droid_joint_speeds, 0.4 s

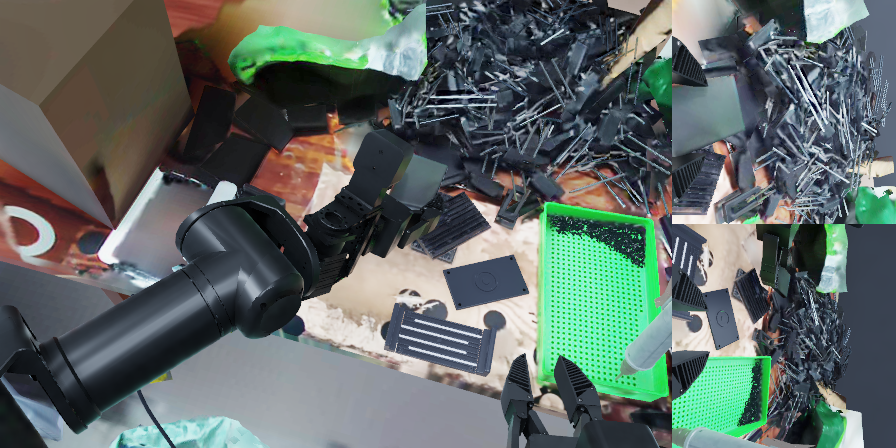R joints 34 -49 24 -156 -42 20 -66, 315 -202 139, 89 -13 -43, -14 -99 0, 33. L joints -58 17 -77 -76 63 25 16, 591 -122 47, 61 -58 -54, -69 -73 0, 57. Camera 155 17 770, 48 -3 -88, -7 -100 0

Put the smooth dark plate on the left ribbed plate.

[0.00, 0.00, 0.00, 0.00, 0.00, 0.00, 0.00, 0.65, -0.06, 0.03, -0.15, 0.00, -0.14, -0.07, -0.44, 0.52]
